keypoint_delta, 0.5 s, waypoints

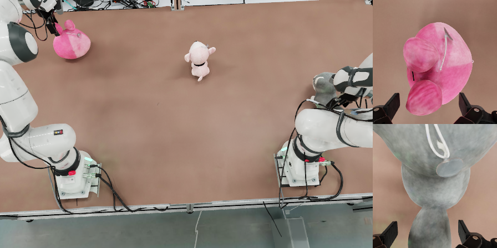R 710 1124 538, -1 99 -13, 94 6 33, 89. L -690 1046 970, 1 100 -1, 30 -1 -96, 89. Camera 1219, -1 92 38, 100 1 0

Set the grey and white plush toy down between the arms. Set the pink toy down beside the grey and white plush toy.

R505505502540502510465497482 L501505506488501539510500462
